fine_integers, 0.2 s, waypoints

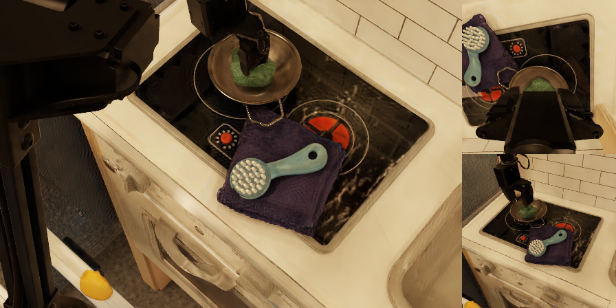R 323 101 78, 2 -11 -99, 18 98 -10, 50. Camera 16 -158 612, 35 30 -89, 65 -76 0
32254,10093,7813,2838,30959,-1655,5015

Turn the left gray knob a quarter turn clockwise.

29259,11479,8506,2030,30694,-3220,5134
